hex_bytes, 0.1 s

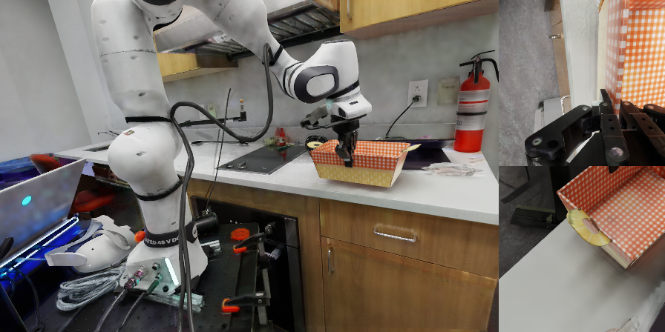R 280 238 722, 14 97 18, 62 -23 75, 6. Camera 527, -3 28 96, 99 12 0

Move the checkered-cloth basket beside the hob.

8937F97F8800800800FEB
